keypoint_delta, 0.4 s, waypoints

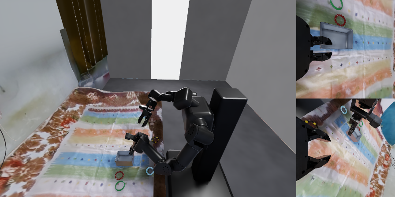R -74 986 1049, -47 81 -36, -60 1 80, 30. L -162 1102 809, -46 89 3, 6 0 100, 2. Camera 1173, 0 54 84, 100 0 0

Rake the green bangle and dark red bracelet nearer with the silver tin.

R500500500498500503503500496 L497503500496499496497500504
